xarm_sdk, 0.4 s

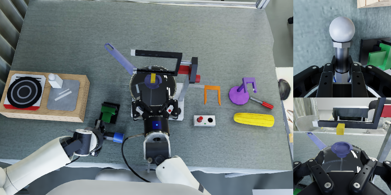R 432 -49 227, 96 7 -26, 7 -100 0, 82. L 323 143 25, 34 -11 -93, 93 -14 35, 27. Camera 122 -36 988, 36 1 -93, 4 -100 0
right.set_servo_cartesian([432.0, -49.3, 227.3, 179.1, -75.0, 4.9])
right.set_gripper_position(785)
left.set_servo_cartesian([322.7, 143.0, 25.3, 159.4, 3.2, 80.4])
left.set_gripper_position(256)

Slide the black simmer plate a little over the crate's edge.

right.set_servo_cartesian([432.2, -49.4, 227.4, 178.8, -75.0, 5.2])
right.set_gripper_position(798)
left.set_servo_cartesian([321.5, 144.9, 24.6, 159.9, 2.8, 80.8])
left.set_gripper_position(352)
